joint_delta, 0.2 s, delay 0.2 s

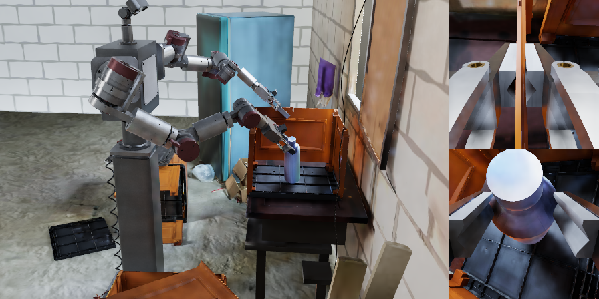R joints 149 -98 -90 -51 21 61 12, 598 26 215, 55 56 -62, 31 -83 -47, 50. L joints 25 33 -10 -113 -26 66 -88, 589 388 247, 75 -6 -66, -1 -100 8, 5. Camera 510 -1777 851, -10 93 -34, 99 10 0

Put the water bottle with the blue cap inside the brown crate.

R493501498499505496496461 L500500500500500500500495
